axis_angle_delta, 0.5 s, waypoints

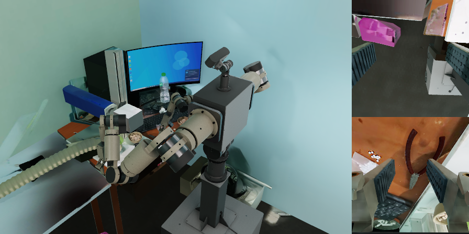R 442 -49 37, 31 8 -95, -24 97 1, 39. L 392 457 133, 4 1 -100, 2 -100 -1, 76. Camera -587 1207 1271, 48 -67 -56, -81 -59 0

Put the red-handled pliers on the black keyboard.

right position: 0.9 0.0 -3.0; rotation: -0.03 -0.69 -0.72 0.7; gripper: 2.5
